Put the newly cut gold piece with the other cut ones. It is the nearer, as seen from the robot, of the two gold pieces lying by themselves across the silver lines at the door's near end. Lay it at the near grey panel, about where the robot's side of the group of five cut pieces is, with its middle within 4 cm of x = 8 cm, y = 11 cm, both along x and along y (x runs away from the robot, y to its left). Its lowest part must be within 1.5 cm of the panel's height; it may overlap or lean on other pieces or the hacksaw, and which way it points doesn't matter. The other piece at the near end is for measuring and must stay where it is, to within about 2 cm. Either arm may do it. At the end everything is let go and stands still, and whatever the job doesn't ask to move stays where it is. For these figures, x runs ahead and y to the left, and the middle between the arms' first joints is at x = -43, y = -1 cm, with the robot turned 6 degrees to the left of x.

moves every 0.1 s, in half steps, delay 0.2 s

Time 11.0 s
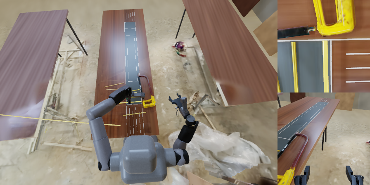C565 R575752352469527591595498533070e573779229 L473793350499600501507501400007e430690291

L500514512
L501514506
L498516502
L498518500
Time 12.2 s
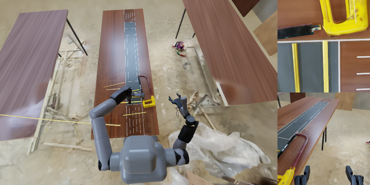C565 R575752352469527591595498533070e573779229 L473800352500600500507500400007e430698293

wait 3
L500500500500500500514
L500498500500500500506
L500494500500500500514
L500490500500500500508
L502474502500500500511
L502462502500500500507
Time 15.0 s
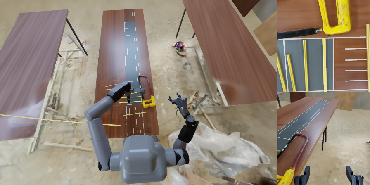C565 R575752352469527591595498533070e573779229 L473777352499600500507500400059e428685289

done
